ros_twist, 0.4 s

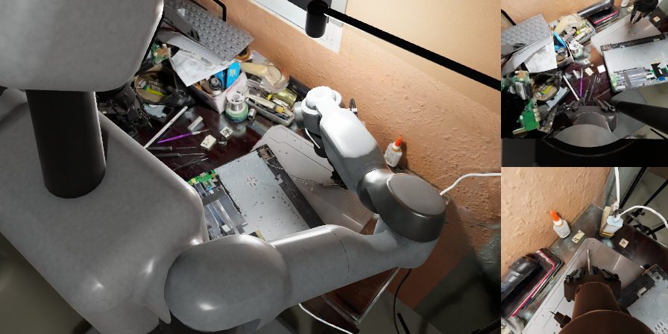R 541 -134 18, 19 -24 -95, -78 -62 0, 23. L 290 304 131, 23 -13 -96, -50 -87 0, 28. Camera -95 -372 1147, 39 34 -85, 66 -75 0

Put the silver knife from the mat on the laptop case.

right_twist: {linear: {x: 0.000, y: 0.000, z: -0.006}, angular: {x: 0.00, y: -0.01, z: -0.02}}
right_gripper: {position: 0.001}
left_twist: {linear: {x: 0.000, y: 0.000, z: 0.000}, angular: {x: 0.00, y: 0.00, z: 0.00}}
left_gripper: {position: 0.028}
